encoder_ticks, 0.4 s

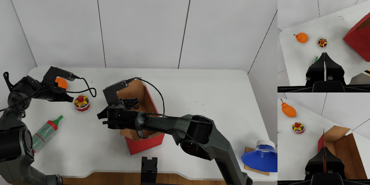R joints 66 123 -98 -52 57 67, 332 100 174, 71 6 -70, 32 -91 25, 3. L joints 17 84 -55 -31 41 56, 357 323 203, 53 -22 -82, -39 -92 0, 0. Camera -235 9 980, 62 1 -79, 2 -100 0
2802,3449,937,1459,2695,2806,3,2237,3002,1425,1701,2514,2686,0

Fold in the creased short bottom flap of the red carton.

2832,3486,892,1435,2737,2796,0,2237,3002,1425,1700,2515,2687,0
